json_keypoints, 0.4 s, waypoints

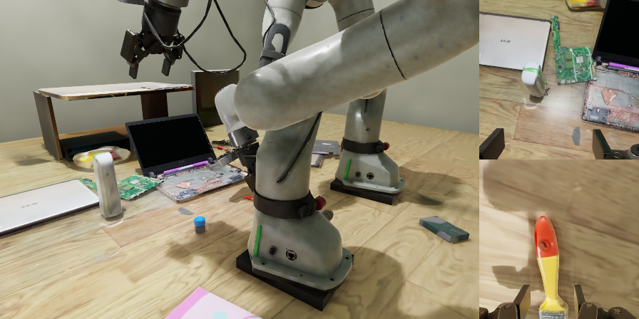R 178 36 23, -43 -8 -90, 22 -98 -1, 48. L 349 309 393, 46 -2 -89, 0 -100 2, 88. Camera -290 772 437, 58 -74 -32, -79 -62 0
{"right": {"points": [228.8, 45.7, 131.6, 170.5, 69.1, 23.8, 185.1, 2.9, 22.9]}, "left": {"points": [293.0, 311.9, 499.7, 348.4, 255.4, 394.6, 348.8, 363.2, 392.1]}}

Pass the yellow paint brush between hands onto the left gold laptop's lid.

{"right": {"points": [232.1, 51.2, 123.5, 175.4, 72.9, 14.6, 190.0, 6.8, 14.9]}}
